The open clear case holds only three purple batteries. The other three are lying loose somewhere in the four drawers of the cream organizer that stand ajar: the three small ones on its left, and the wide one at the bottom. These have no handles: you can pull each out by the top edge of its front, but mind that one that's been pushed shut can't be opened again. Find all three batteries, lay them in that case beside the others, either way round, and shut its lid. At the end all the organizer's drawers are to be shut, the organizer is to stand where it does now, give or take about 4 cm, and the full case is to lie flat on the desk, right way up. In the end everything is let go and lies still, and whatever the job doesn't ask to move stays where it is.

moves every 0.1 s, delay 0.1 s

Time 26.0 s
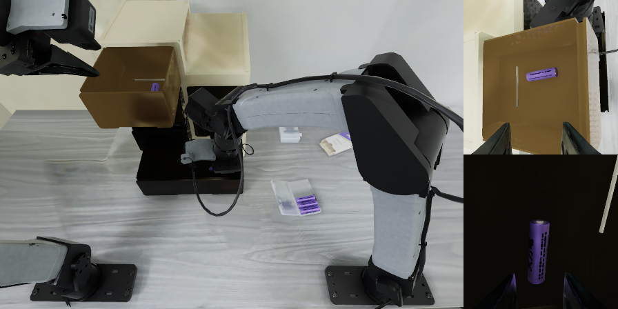C554 R491633343490597524490475596035 L450546329545577545504549413037

R498503501
R497502500
R497502500
R498503500
R498503500
R498503500
R498503500
R498503500
R498503500
R498503500
R498503500
R498503500
R499502500
hold
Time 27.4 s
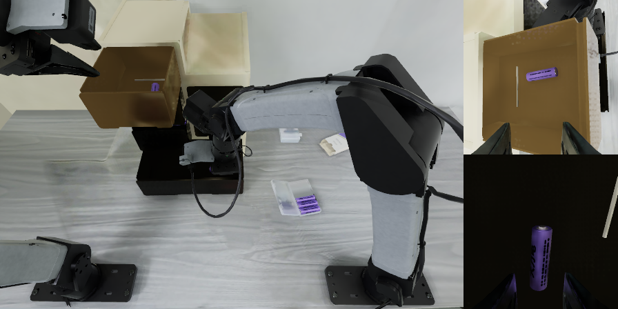C554 R491634343491597524490475596035 L450546329545577545504549413037

hold
hold
R499504501498499499500 L501499502498495498500
R498508502495498498500 L502499503497491495500
R499512502496498498500 L504498506494484492500
R502513500496499498500 L505497509493479490500
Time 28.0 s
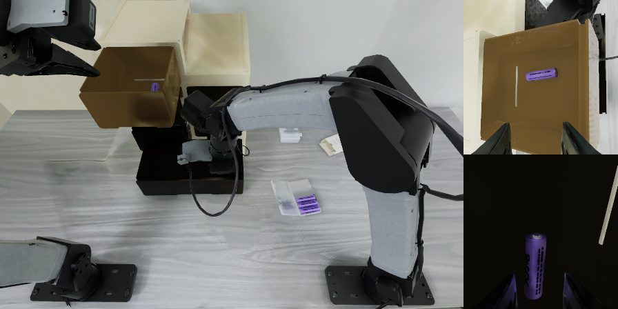C554 R489635344491597524490476596035 L450546329545577545509547412037

R503514499497499499500 L505496511492476489500
R502515500 L504496513492473488500
R502512500 L503496515492472488500
R502509500 L504495515492471487500
R502506499498499500495 L504495516492471487500
